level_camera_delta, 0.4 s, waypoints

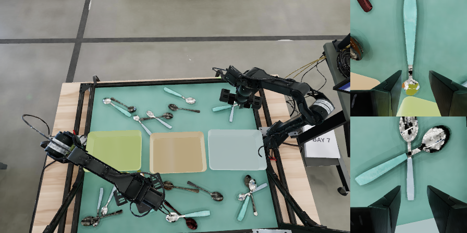R 299 912 447, 1 100 -2, 96 -2 -26, 32. L -145 912 60, -3 100 2, -92 -2 -39, 33. Camera 988, 0 92 40, 100 0 0

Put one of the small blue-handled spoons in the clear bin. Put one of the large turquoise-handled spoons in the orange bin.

R496565499501496500499 L504566501500503500499
